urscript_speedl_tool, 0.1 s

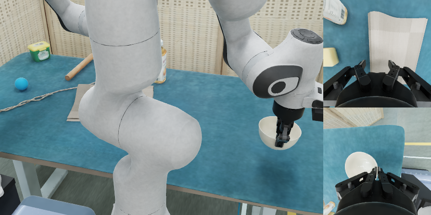R 323 606 774, 5 98 17, -25 17 -95, 5. L -180 672 1230, -1 100 -2, -5 -2 -100, 72. Camera 739, 0 54 84, 100 0 0

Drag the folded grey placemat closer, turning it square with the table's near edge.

speedl(in_tool([0.000, 0.000, 0.000, 0.00, 0.00, 0.00]), a=5) # right
rq_move(255) # right
speedl(in_tool([0.003, -0.005, 0.028, 0.00, 0.00, 0.00]), a=5) # left
rq_move(38) # left
